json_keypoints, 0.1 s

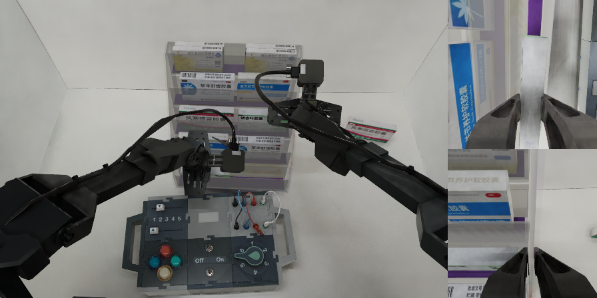R 486 -148 227, 70 -1 -71, -1 -100 1, 4. L 380 72 113, 29 -14 -95, -95 3 -30, 17. Camera 14 7 862, 49 2 -87, 3 -100 0
{"right": {"points": [402.1, -146.7, 312.1, 486.5, -135.9, 226.6, 486.3, -159.9, 226.8]}, "left": {"points": [345.2, 89.1, 226.5, 362.2, 72.3, 107.4, 397.8, 71.2, 118.5]}}

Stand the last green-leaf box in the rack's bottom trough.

{"right": {"points": [401.4, -147.2, 308.3, 484.6, -138.9, 221.7, 484.4, -158.9, 221.9]}, "left": {"points": [349.2, 93.7, 218.2, 368.8, 77.1, 99.9, 399.2, 76.5, 109.3]}}
